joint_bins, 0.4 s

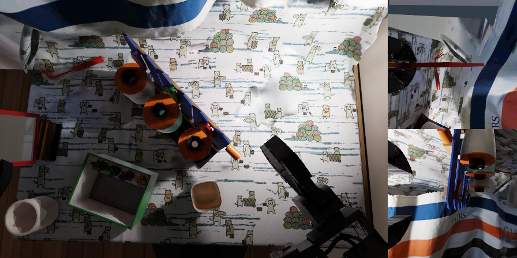R joints 62 -20 -2 -124 98 -18 -31, 199 -117 228, 81 58 -11, 4 15 99, 63. L joints 51 19 25 -75 47 -32 -50, 145 490 126, 94 -14 -29, -8 -97 21, 6. Camera 157 24 691, 15 2 -99, 2 -100 -1

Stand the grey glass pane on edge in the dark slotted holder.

128 128 128 128 128 128 128 154 123 131 122 139 131 121 127 0
